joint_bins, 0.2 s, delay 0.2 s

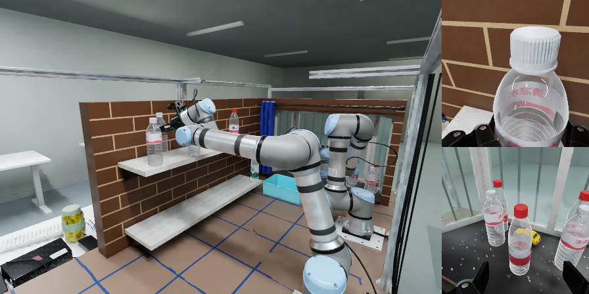R joints 27 -84 140 -210 -90 1, 365 -803 264, 39 -82 -42, -90 -43 0, 87. L joints -87 -109 -67 -31 101 -6, 822 341 586, 87 25 -43, 27 -96 -1, 65. Camera -125 1032 774, 61 -76 -22, -78 -62 0

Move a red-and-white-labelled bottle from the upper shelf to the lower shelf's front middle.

128 128 128 128 128 128 254 127 133 122 129 129 128 74
